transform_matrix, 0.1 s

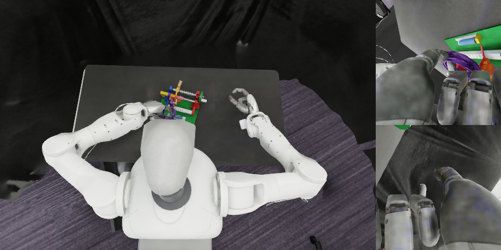R 475 -292 183, 50 84 -22, -78 54 31, 30, tips -40 -79 197, -36 -116 196, -17 -77 100, 3 -78 93, 23 -84 83. L 383 35 114, -20 -48 -86, 96 -28 -6, 5, tips -39 88 191, -38 99 191, -20 75 101, 1 77 96, 18 80 85. Camera -9 -42 1240, 30 -2 -95, -2 -100 1
right matrix: -0.382 -0.778 0.499 0.475 -0.013 0.544 0.839 -0.292 -0.924 0.314 -0.218 0.183; gripper: 0.030; thumb: -0.040 -0.079 0.197; index: -0.036 -0.116 0.196; middle: -0.017 -0.077 0.100; ring: 0.003 -0.078 0.093; little: 0.023 -0.084 0.083
left matrix: 0.212 0.957 -0.199 0.383 0.831 -0.284 -0.478 0.035 -0.514 -0.064 -0.856 0.114; gripper: 0.005; thumb: -0.039 0.088 0.191; index: -0.038 0.099 0.191; middle: -0.020 0.075 0.101; ring: 0.001 0.077 0.096; little: 0.018 0.080 0.085

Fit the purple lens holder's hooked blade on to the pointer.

right matrix: -0.383 -0.778 0.499 0.475 -0.013 0.544 0.839 -0.292 -0.924 0.315 -0.218 0.184; gripper: 0.032; thumb: -0.039 -0.080 0.197; index: -0.036 -0.115 0.195
left matrix: 0.213 0.957 -0.198 0.382 0.832 -0.284 -0.477 0.034 -0.512 -0.063 -0.856 0.114; gripper: 0.000
